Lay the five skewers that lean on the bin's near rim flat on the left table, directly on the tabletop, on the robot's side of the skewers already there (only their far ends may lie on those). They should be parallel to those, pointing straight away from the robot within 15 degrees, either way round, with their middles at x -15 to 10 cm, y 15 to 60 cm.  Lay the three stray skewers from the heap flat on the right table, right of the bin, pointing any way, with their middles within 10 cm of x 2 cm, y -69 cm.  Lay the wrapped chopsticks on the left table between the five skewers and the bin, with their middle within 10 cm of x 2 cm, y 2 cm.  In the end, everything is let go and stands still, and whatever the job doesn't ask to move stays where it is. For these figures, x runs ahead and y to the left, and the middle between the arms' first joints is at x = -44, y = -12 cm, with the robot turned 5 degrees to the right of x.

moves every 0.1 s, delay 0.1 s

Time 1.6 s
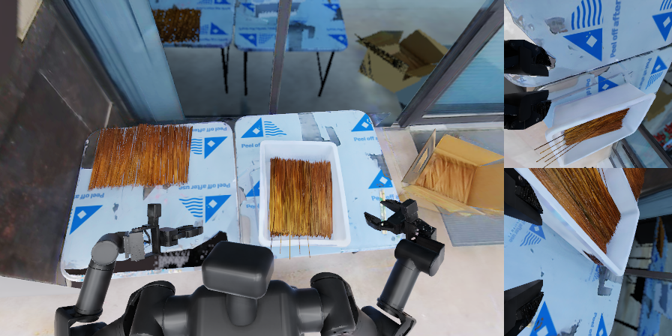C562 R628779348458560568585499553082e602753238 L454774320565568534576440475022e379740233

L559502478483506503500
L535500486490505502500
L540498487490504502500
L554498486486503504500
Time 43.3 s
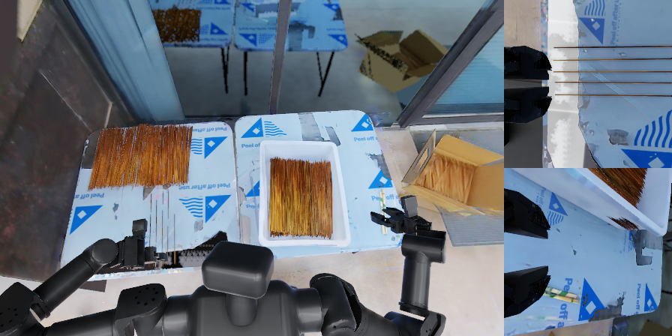C562 R643795346482579558597505524045e616737238 L406800296512599507598487512011e365692235

R525528499483519498500 L485471505e504482487
R526529499483518498500 L493485503e502488495
R528530499483518498500 L496495501
R523525500488514498500
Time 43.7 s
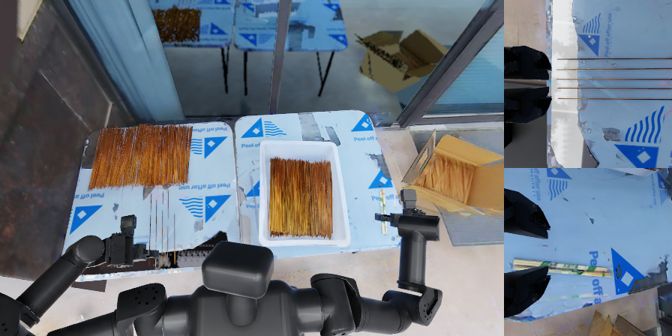C562 R657809344501593536600502492045e617736255 L401791297512599509598487512011e366686230

R518520500492509499500
R509511500496504500500
R502503501
R501498502
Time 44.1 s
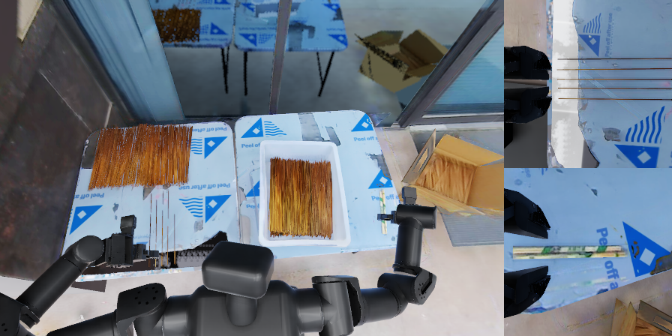C562 R661814344505596529599500484045e616735264 L401791297512599509598487512011e366686230

R501499502
R500499502
hold
hold
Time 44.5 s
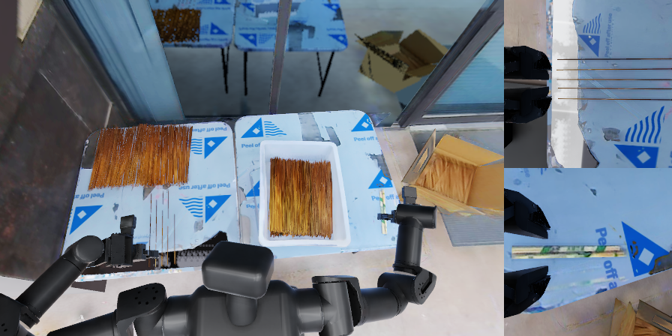C562 R661814344505596529599500484045e616735265 L401791297512599509598487512011e366686230

hold
R500507500
R500514500
R498518499500499501500
R498517499
R499513499
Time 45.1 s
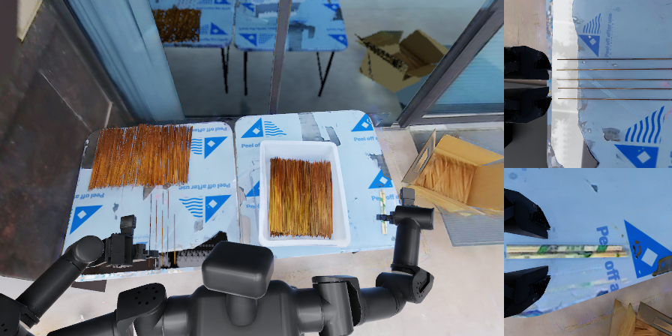C562 R661819344505595530599499485045e615736265 L401791297512599509598487512011e366686230

R498510500
R499505500500500500471
R499502500500500500471
R499501500500500500478
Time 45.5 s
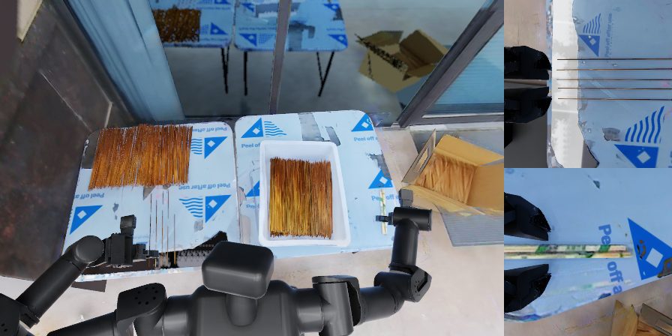C562 R661821344505595530599500485024e615737266 L401791297512599509598487512011e366686230

R499501499500500500491
R499501499500500500493
R499502499500500501493
R499501500500500501492
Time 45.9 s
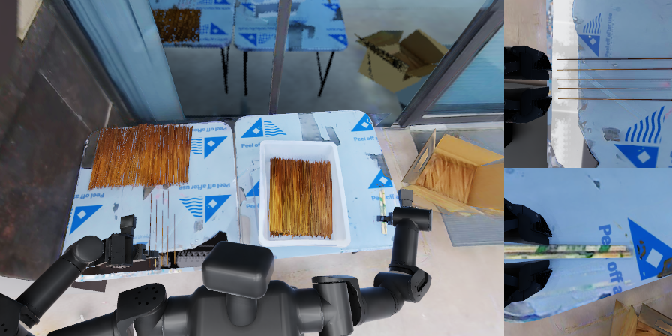C562 R661821344505595530599500485024e615737265 L401791297512599509598487512011e366686230

R499495500
R499489499
R501474500
R502463501
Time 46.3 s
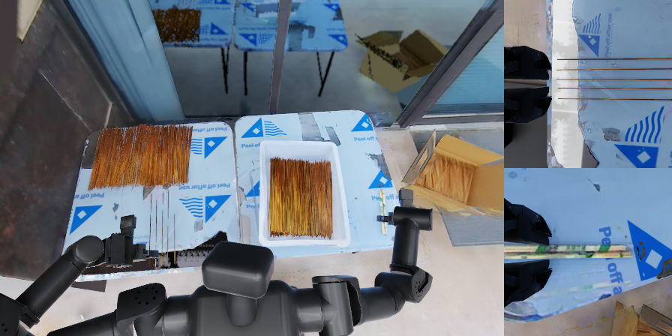C562 R660819344504596529599500485024e615736265 L401791297512599509598487512011e366686230

R502474503
R501491502
hold
hold
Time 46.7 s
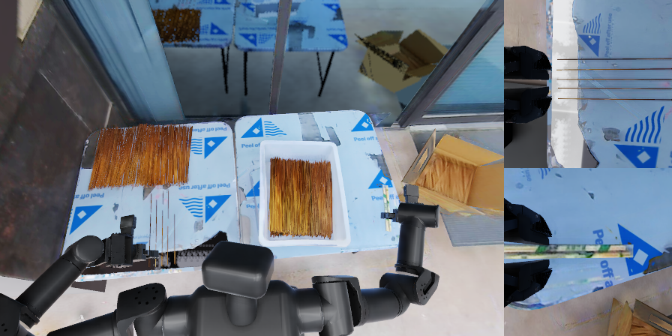C562 R661811345504595530599500485024e618733264 L401791297512599509598487512011e366686230

hold
R490488499
R482475499499499500490
R478467504
R478468504501498499490
R475470503
